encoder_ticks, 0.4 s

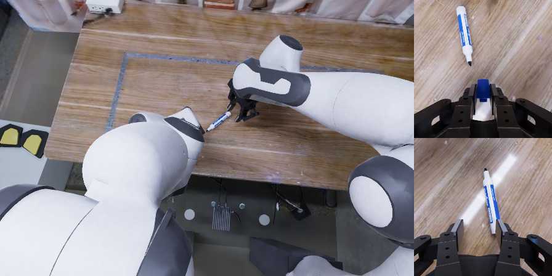R joints 9 31 14 -111 23 133 -166, 518 43 70, -25 34 -91, 81 58 -1, 40. L joints -23 4 11 -155 -83 162 78, 411 170 74, 24 -36 -90, -82 -57 1, 17. Camera 148 108 934, 30 3 -95, 9 -100 0
2149,2405,2212,781,2307,3564,161,40,1782,2093,2176,288,1100,3892,2931,17

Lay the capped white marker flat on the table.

2090,2469,2291,845,2214,3541,172,40,1767,2125,2159,327,1036,3930,2895,0
